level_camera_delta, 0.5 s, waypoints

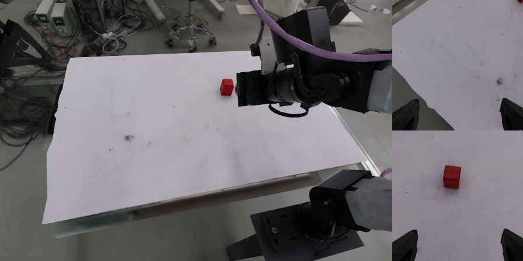R 171 330 360, -10 72 69, 98 -5 19, 72. L -270 256 328, 45 76 47, 82 -14 -56, 72. Camera 460, 9 82 57, 99 -11 0

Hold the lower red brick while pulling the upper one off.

R471563545540514510499 L611555564521562483499
